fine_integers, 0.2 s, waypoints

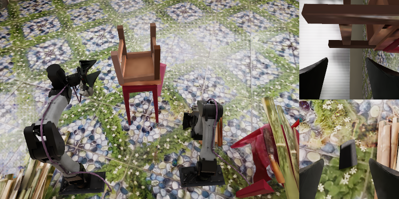R 391 -347 133, 84 -6 -54, -11 -99 -5, 87. L 471 203 615, 36 -93 0, -1 0 -100, 73. Camera -153 -43 1234, 56 -2 -83, -5 -100 -2
39055,-34743,13285,27402,-1835,15070,8652,47118,20283,61497,-3872,20310,-20265,7333

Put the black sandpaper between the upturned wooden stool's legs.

38001,-34163,7791,27639,-1172,14163,8700,47118,20283,61497,-3872,20310,-20265,7394
